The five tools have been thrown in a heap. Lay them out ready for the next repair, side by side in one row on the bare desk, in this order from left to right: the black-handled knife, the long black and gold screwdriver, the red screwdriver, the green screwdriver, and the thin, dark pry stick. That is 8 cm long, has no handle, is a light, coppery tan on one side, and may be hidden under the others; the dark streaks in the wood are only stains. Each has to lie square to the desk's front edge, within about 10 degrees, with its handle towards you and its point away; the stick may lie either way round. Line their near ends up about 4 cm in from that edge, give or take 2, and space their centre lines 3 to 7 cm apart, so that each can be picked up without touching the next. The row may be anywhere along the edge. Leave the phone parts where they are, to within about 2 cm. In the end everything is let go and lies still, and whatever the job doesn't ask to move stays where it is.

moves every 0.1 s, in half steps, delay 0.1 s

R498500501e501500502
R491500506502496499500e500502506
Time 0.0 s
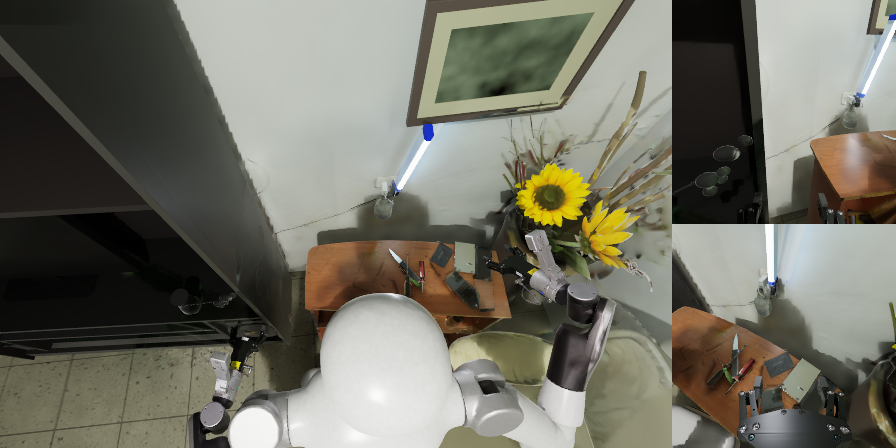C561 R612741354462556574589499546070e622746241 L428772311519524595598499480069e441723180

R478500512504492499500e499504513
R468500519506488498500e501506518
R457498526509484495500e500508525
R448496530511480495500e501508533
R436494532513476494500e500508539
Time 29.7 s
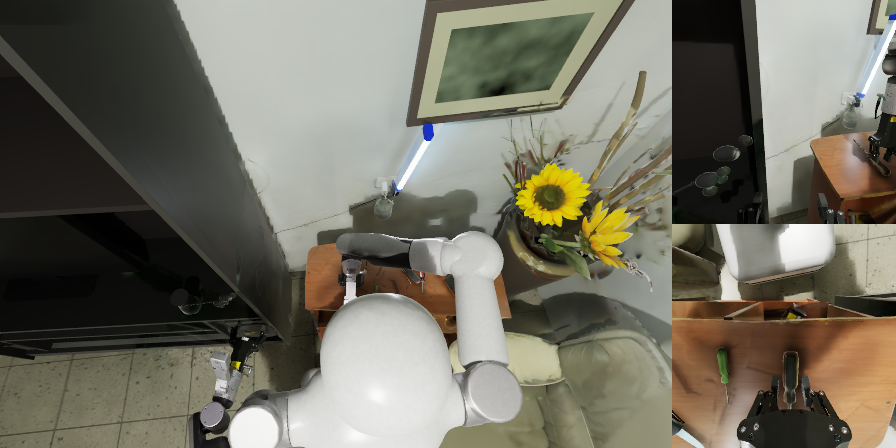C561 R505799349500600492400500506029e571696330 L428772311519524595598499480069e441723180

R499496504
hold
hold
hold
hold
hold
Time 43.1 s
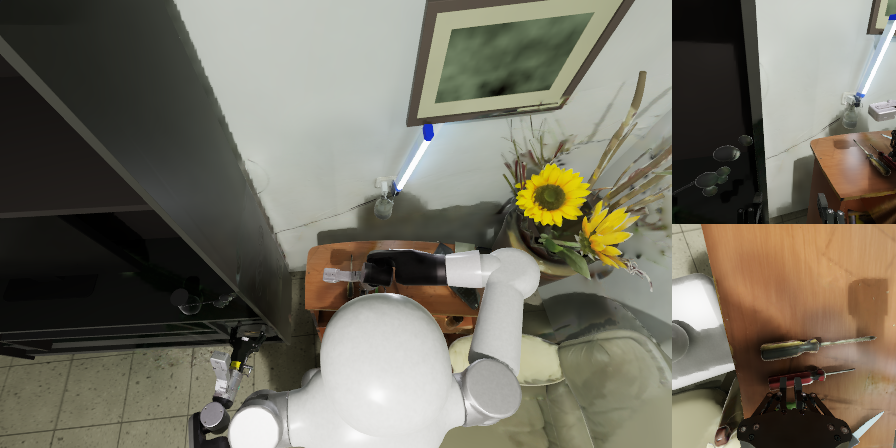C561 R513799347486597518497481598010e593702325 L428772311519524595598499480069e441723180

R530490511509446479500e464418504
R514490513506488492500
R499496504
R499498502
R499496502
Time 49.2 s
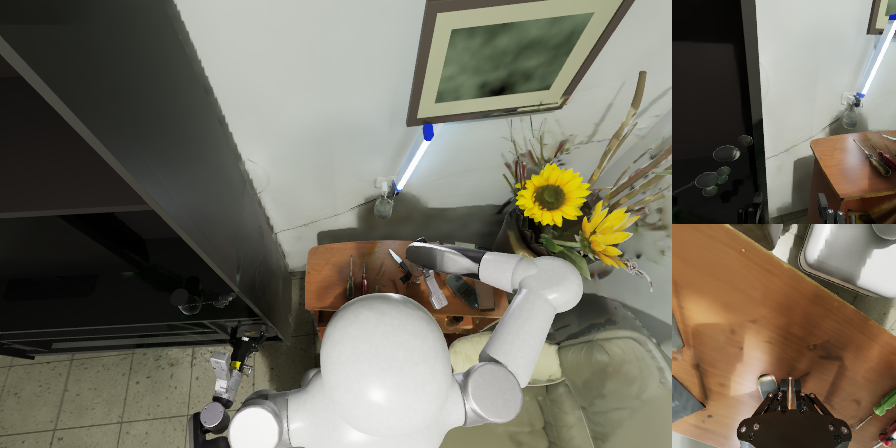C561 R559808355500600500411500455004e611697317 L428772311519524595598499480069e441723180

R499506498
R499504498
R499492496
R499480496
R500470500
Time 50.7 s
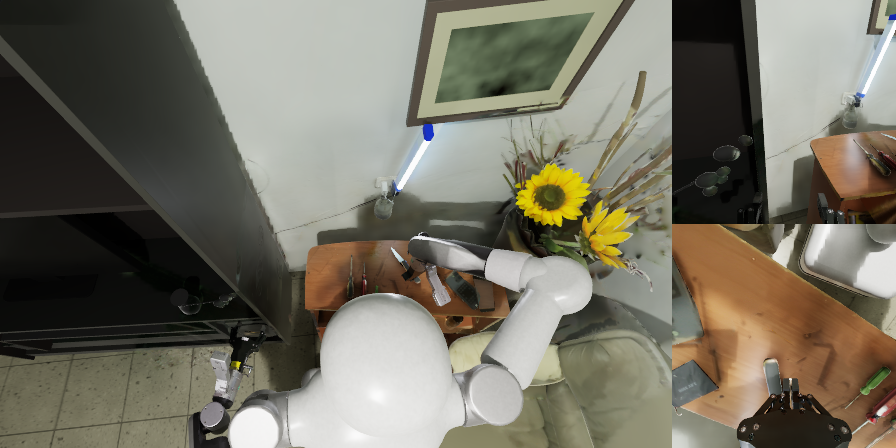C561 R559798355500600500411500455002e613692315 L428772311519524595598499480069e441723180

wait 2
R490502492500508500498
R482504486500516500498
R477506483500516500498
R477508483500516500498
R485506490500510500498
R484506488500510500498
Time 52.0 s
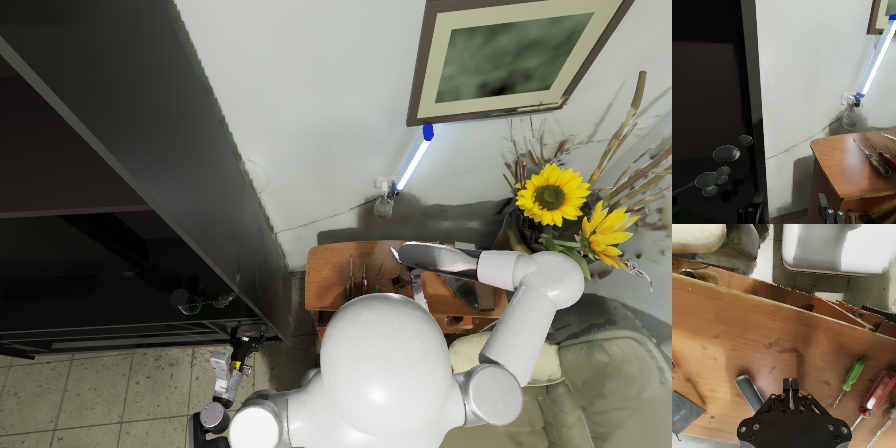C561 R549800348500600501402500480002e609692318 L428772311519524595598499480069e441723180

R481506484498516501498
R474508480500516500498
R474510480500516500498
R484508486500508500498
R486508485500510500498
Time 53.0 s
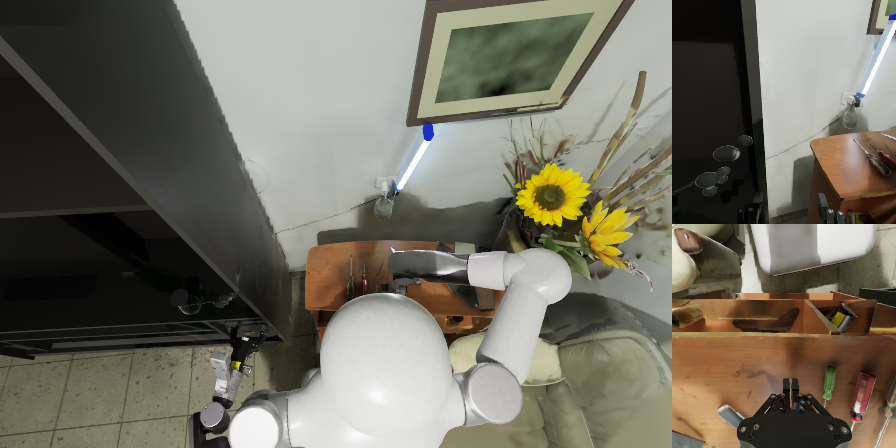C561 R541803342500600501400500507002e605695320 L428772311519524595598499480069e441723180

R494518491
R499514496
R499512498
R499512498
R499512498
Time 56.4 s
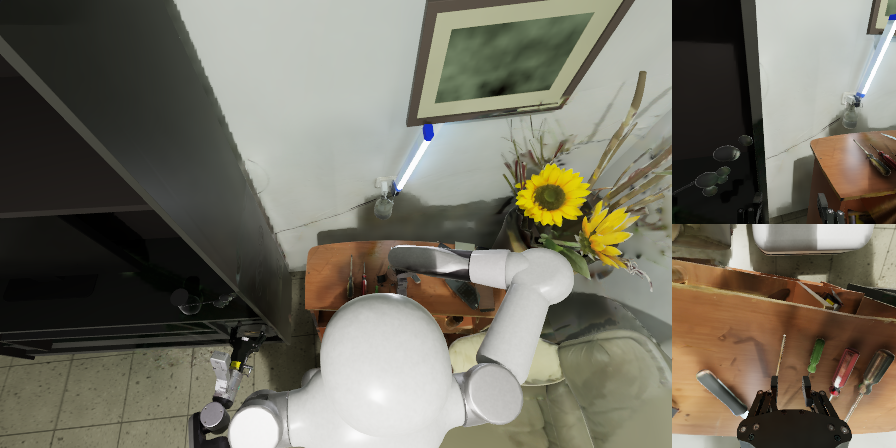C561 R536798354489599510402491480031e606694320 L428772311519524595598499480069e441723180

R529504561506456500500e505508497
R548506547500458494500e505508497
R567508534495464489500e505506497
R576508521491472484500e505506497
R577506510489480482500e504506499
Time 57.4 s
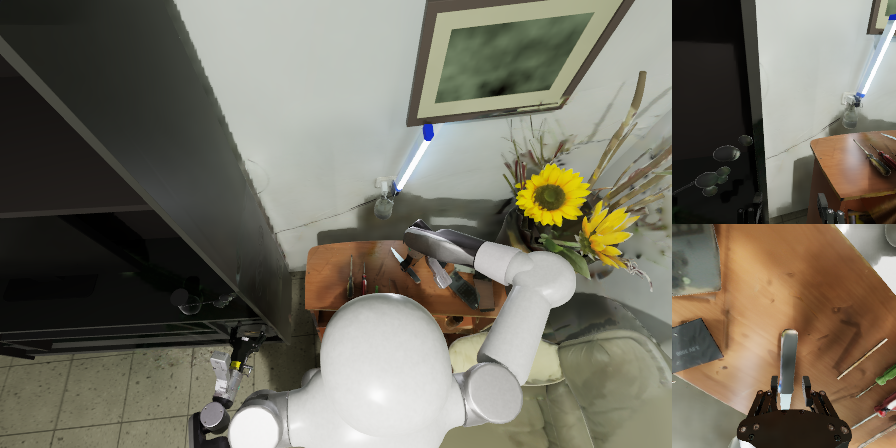C561 R558799366500600500419500441031e607696319 L428772311519524595598499480069e441723180

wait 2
R504512499500504500500
R505520503500510500500
R506526500499508498500
R502526499e480492511
R498518499e480486511
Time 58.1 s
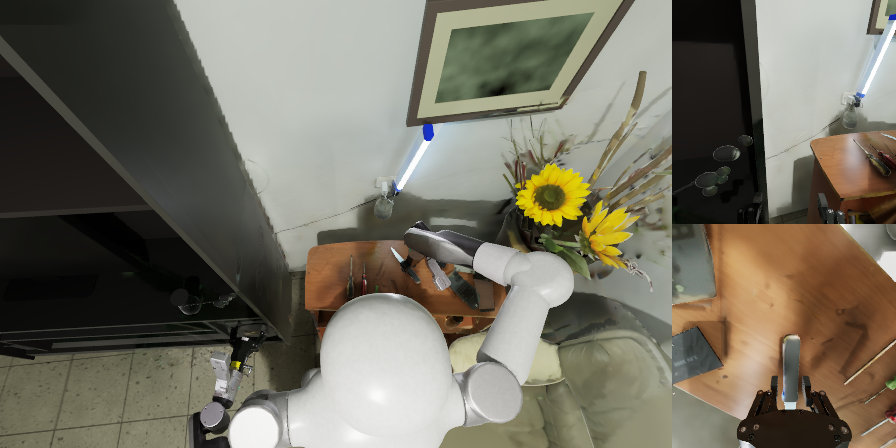C561 R559804366500600500416500445031e607697320 L428772311519524595598499480069e441723180

R499506504
R499504504
R499508502
R498510501
R498508501500498500494
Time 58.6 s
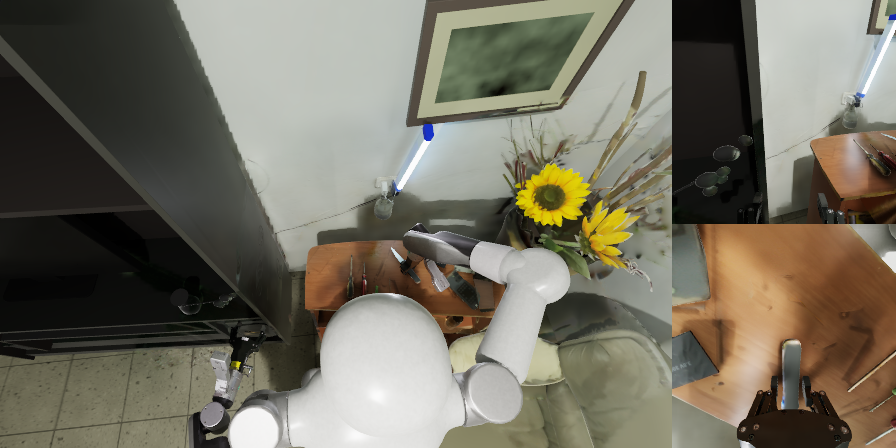C561 R559806366500600500417500445031e604696321 L428772311519524595598499480069e441723180

R500506500500498500494
R500504500500500500477
R498502501500500500480e493492504
R498502501500500500488e493492504
R498500501500500500490
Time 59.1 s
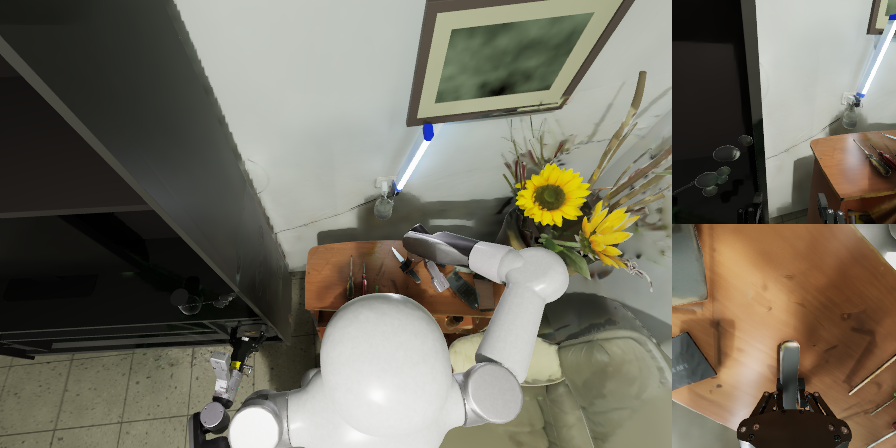C561 R559807366500600500417500444017e604696321 L428772311519524595598499480069e441723180

R498500501500500500490
R498500501500500500490
R498488501
R500478500
R501468502
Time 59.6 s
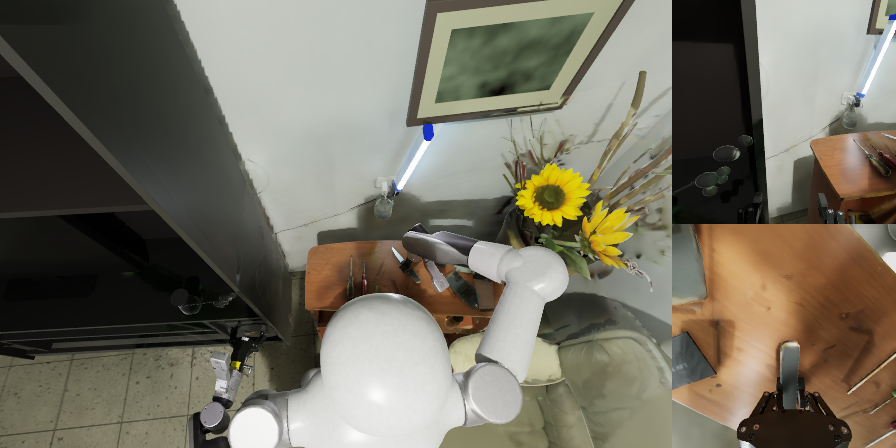C561 R559805366500600500417500444017e604694321 L428772311519524595598499480069e441723180

R501466502
R501464502
R501468502
R501480504
R501490502
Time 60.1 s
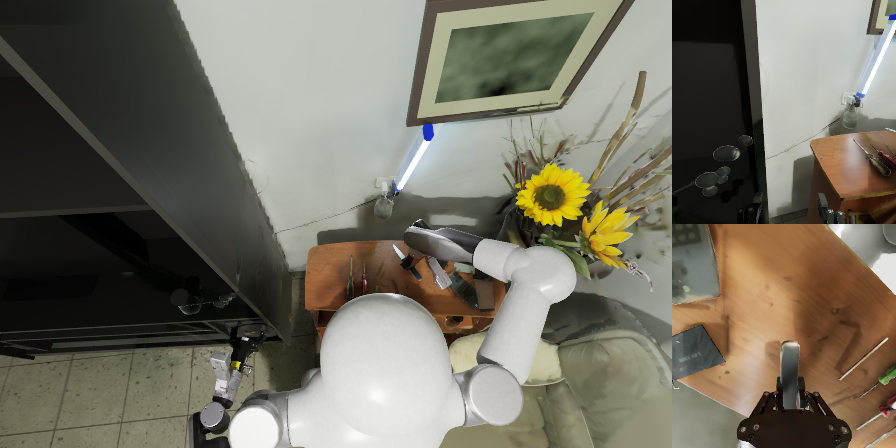C561 R559799366500600500417500445017e605691320 L428772311519524595598499480069e441723180

R501496502
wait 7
R493500504502500501490e498500501
R471498514505504503490e488500507
R441498526508508506490e471502516
R414500533513512509490e455506525
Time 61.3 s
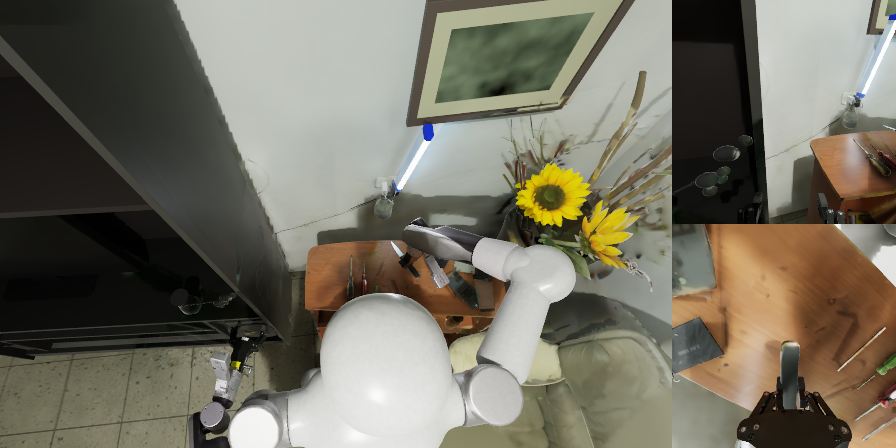C561 R553797370498600503415500448017e602691321 L428772311519524595598499480069e441723180

R395502534513516509490e443508528
R382500530511520510490e431512529
R371500520508526508490e423514529
R371502504506530507490e417516524
R374504486501532504490e414518521
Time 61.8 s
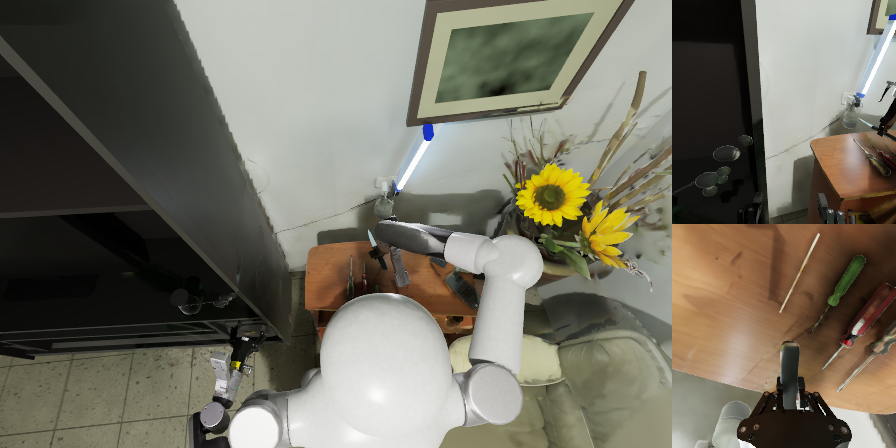C561 R524796377492599514405497468017e586693327 L428772311519524595598499480069e441723180

R384506467494534502490e415520515
R393508448489534499490e416520510
R406510434486530495490e422520504
R421510428484526494490e430518500
R437508428482522494490e443516497
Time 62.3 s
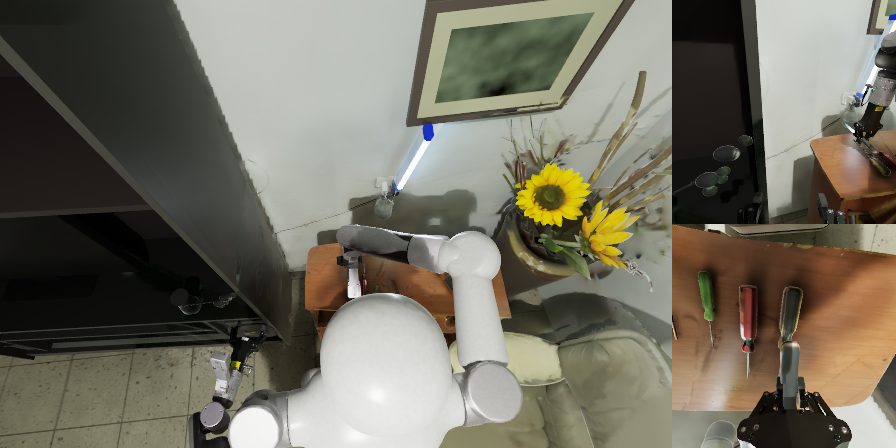C561 R500797364497600507400498499017e568697330 L428772311519524595598499480069e441723180

R457506439486516495490e458512497
R473504462491508496490e475508498
R489504482e489506499
R498504494
R501504496
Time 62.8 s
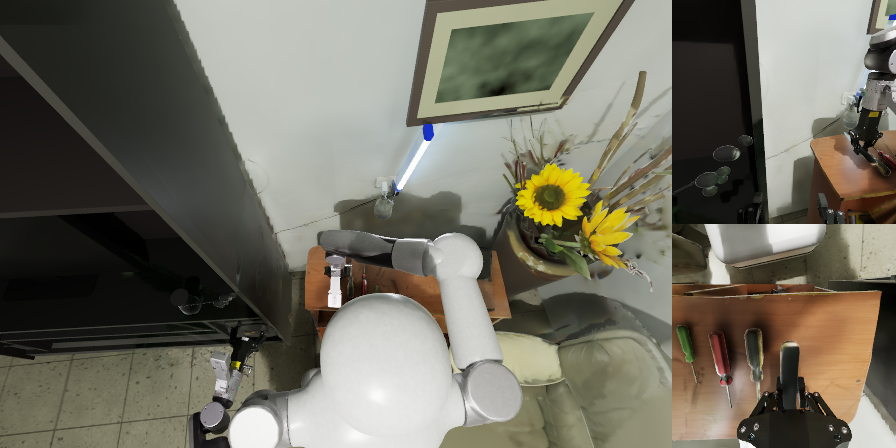C561 R493798356500600500400500506017e560699329 L428772311519524595598499480069e441723180

R501502498
R501502498
R501502498
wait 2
R499514498
R499524498
R501532498
R500530500
R499528498
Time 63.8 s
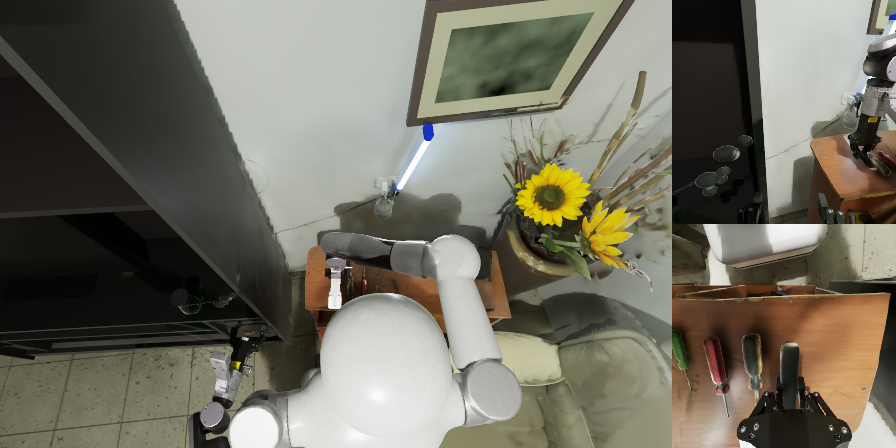C561 R494803356500600499400500506017e559702329 L428772311519524595598499480069e441723180

R499518498
R499512498
R500510500
R499510498
R500510500
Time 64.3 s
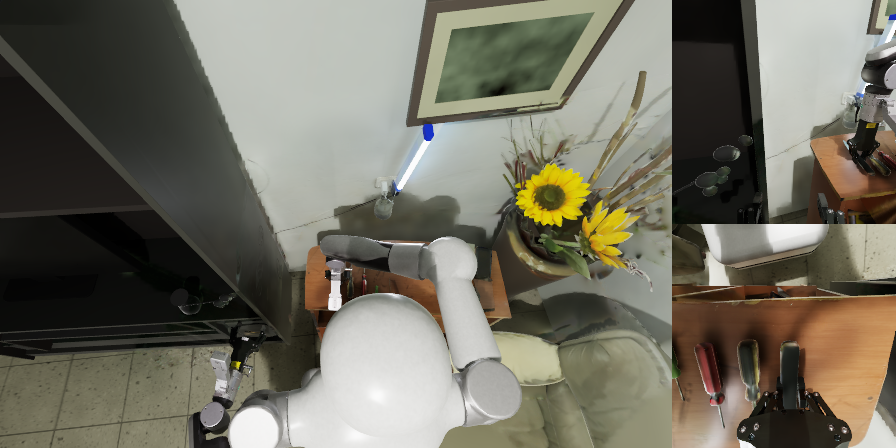C561 R494806356500600499400500506017e558704329 L428772311519524595598499480069e441723180

R500506500500500500514
R500502500500500500513
R500500500502500499511
hold
hold
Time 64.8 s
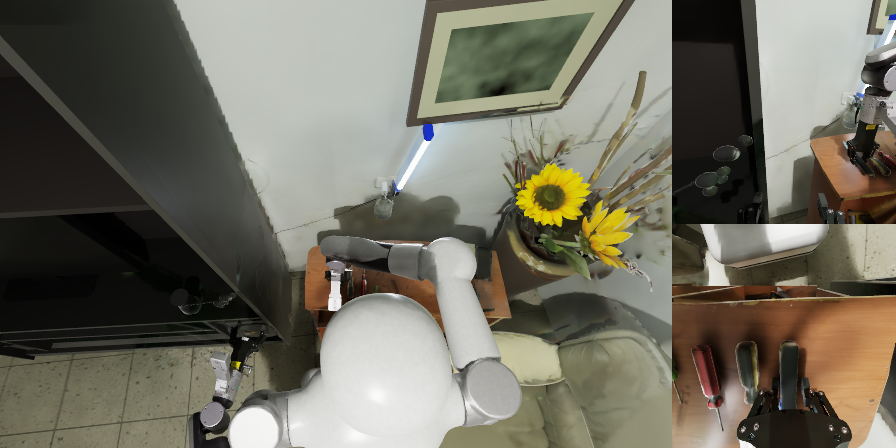C561 R493807356500600500400500506029e558704329 L428772311519524595598499480069e441723180

hold
hold
R500490500
R500478500
R499470502
R499466504
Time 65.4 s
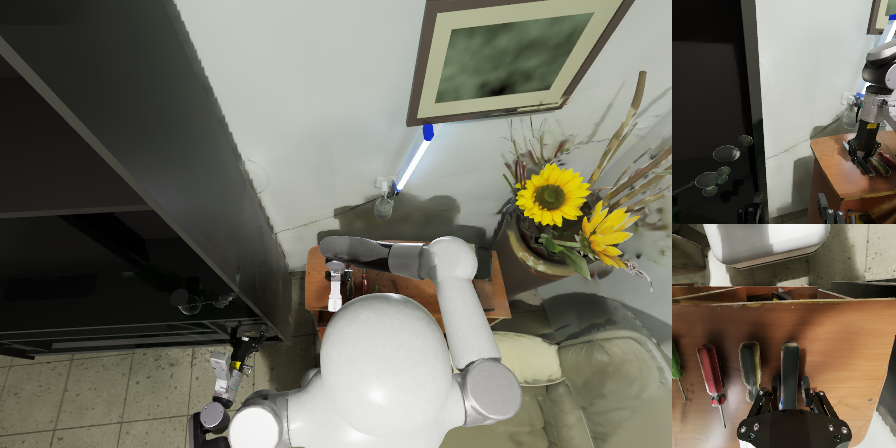C561 R494804356501600500400501506029e559703329 L428772311519524595598499480069e441723180

R499466504
R499466504
R499478504
R497490503
R499496502
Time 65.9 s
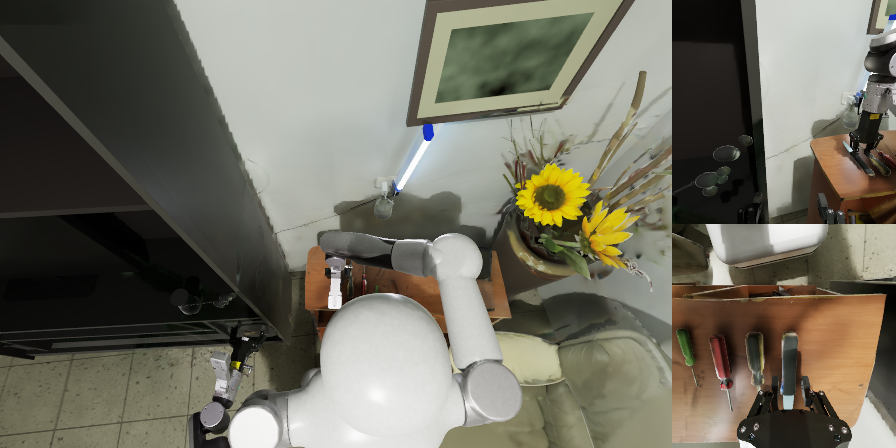C561 R494799356501600500400501506029e561698329 L428772311519524595598499480069e441723180

hold
R499498502
R498498501
R499498502
R499460502e508478500
R499388502e520438499
R497366505e524426498
R496420509e515456496
R501478502
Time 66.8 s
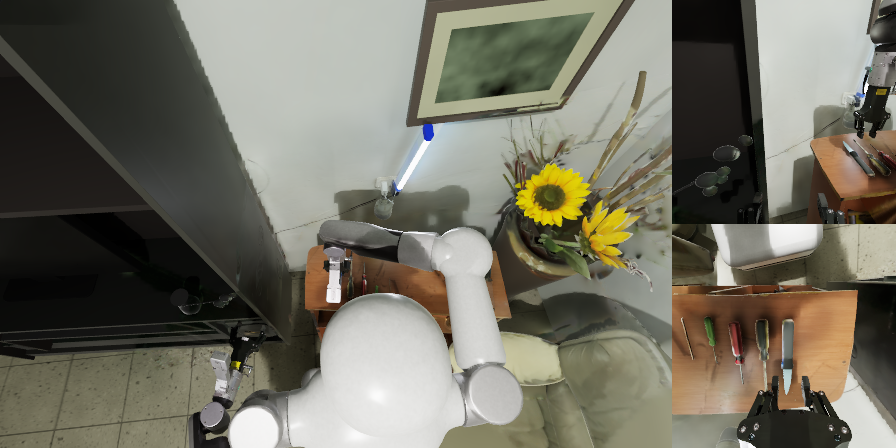C561 R493780356500600500400500507029e563690329 L428772311519524595598499480069e441723180

hold
hold
hold
hold
hold
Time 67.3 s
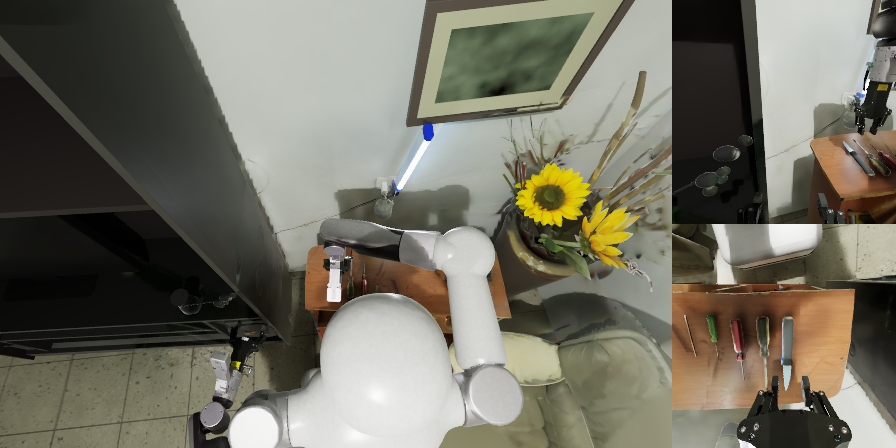C561 R494780356500600500400500506029e564689329 L428772311519524595598499480069e441723180

hold
hold
hold
hold
hold
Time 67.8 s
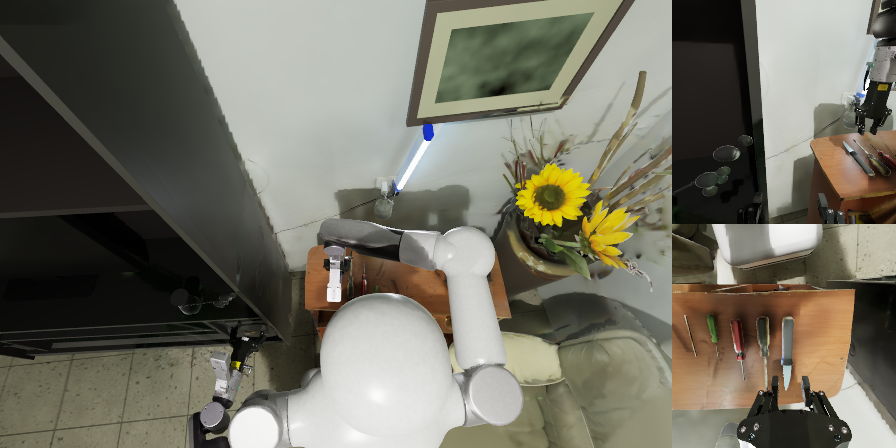C561 R494780356500600500400500506029e564689329 L428772311519524595598499480069e441723180

hold
hold
hold
hold
hold
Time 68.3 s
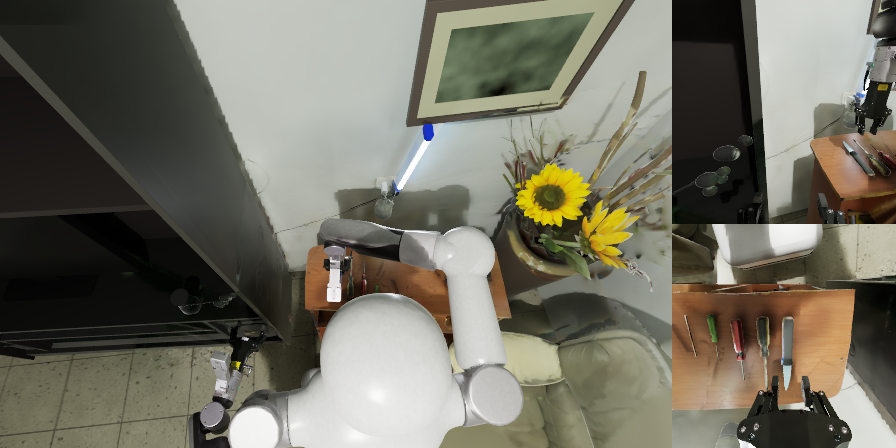C561 R494780356500600500400500506029e564689329 L428772311519524595598499480069e441723180

done
